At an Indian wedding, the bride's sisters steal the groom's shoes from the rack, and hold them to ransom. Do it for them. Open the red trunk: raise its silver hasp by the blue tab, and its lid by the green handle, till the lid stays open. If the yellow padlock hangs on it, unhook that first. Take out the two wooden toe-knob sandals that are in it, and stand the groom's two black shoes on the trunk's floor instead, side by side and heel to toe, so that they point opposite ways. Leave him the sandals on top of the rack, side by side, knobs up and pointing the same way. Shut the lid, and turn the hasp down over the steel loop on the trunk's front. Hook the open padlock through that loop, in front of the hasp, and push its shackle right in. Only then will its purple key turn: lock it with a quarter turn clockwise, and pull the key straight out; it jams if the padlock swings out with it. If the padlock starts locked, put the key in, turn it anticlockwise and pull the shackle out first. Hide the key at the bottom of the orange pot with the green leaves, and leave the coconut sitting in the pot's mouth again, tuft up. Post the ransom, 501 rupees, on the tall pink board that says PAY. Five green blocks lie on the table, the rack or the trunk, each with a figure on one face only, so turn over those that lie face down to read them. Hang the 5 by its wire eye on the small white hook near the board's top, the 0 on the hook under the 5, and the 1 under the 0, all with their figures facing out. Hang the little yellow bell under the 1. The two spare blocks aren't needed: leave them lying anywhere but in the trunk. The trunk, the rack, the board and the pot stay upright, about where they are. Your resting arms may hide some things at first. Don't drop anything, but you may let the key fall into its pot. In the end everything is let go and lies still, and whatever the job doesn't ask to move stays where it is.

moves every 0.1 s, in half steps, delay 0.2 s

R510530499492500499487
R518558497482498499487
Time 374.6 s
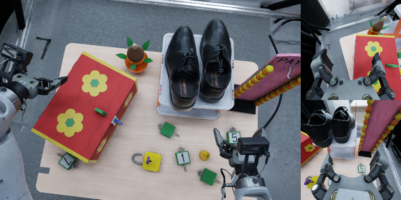C576 R560681278497527596600502502122e558657138 L422675320532558575592501460121e419671202

R522562499482498499491
R523558495475498498487
R525566488467500497488
R529564488465500495480
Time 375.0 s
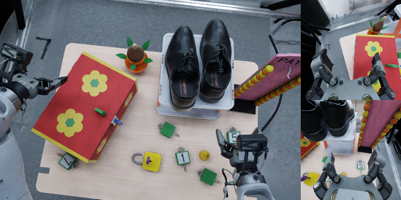C576 R564695276496544589600502503103e560659140 L422675320532558575592501460121e419671202

R528566486465500495486
R529564488465500495480
R528564486463500497487
R518534495479500497492
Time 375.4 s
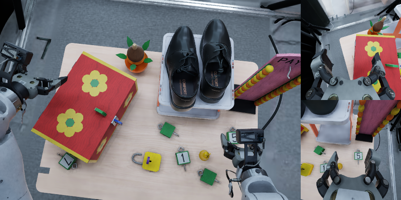C576 R568708272497564576600500503083e564661144 L422675320532558575592501460121e419671202

R518530497483500496500
R517540491477500497500
R517540493480500499500
R508520499490500499500
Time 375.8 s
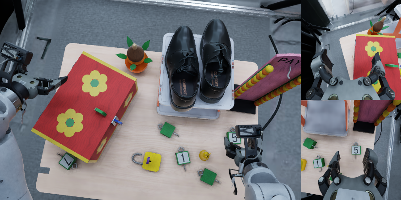C576 R573717269498578563600499503075e568664150 L422675320532558575592501460121e419671202

R508518497490500498500
R507522495488500498500
R508520497488500500500
R506516497490498499500
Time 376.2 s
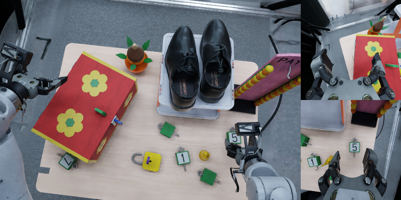C576 R574721268499582557600499503075e569666153 L422675320532558575592501460121e419671202

R506514499492498499500
R506516497494500499500
R506514497494500499500
R505514495492500499500
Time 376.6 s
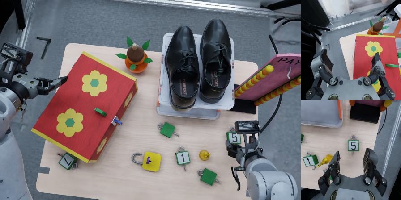C576 R575724268499585552600499504075e571667156 L422675320532558575592501460121e419671202

R504508499
R500504502
hold
hold
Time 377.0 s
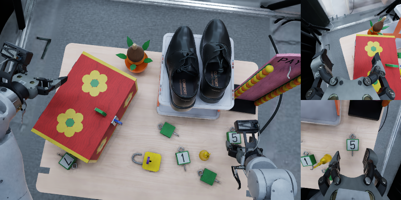C576 R576726267499587549600499504075e571667157 L422675320532558575592501460121e419671202

hold
R503520506
R504534512
R504536512500502500500
R502528512
R499516506
